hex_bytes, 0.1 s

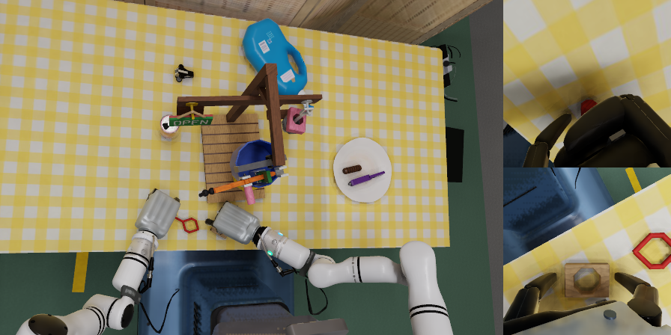R 172 1021 -75, -15 96 -23, -87 -2 49, 66, tips -6 58 135, -6 141 142, -14 89 85, -32 88 81, -51 93 79. L 18 1023 -30, 17 98 -10, 46 1 89, 35, tips 13 67 134, 16 125 141, 20 86 84, 37 87 77, 56 94 73. Camera 1032, 25 96 10, 97 -25 0

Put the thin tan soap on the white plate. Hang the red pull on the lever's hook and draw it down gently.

7FA7FB7FE8008008004CC8008008008008008008008008008008008008008008008078097FC8008008009BD800800800800800800800800800800800800800800800
